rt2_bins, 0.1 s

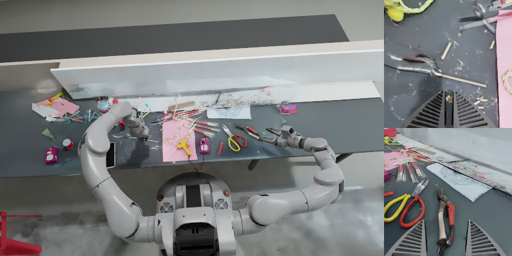R 527 -465 86, 58 55 -60, 69 -72 1, 69. L 559 275 66, 8 0 -100, -5 -100 0, 10. Camera -81 0 1358, 47 -2 -88, -7 -100 -2

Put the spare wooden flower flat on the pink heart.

0 128 128 128 128 128 128 106 129 115 129 128 127 116 241
